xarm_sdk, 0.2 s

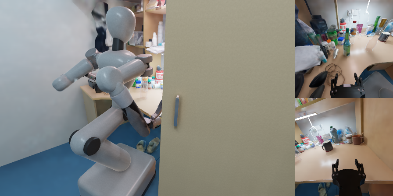R 65 -399 261, 95 -29 -9, -30 -93 -20, 69. L 261 412 313, 73 -36 -58, -44 -90 -1, 69. Camera -796 -711 769, 79 47 -39, 51 -86 0
right.set_servo_cartesian([65.3, -399.2, 261.2, -114.4, -77.3, -83.1])
right.set_gripper_position(840)
left.set_servo_cartesian([261.3, 411.8, 312.7, -179.5, -54.5, -26.6])
left.set_gripper_position(850)

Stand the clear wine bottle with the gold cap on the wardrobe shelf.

right.set_servo_cartesian([78.0, -393.1, 267.2, -110.0, -76.9, -86.8])
right.set_gripper_position(850)
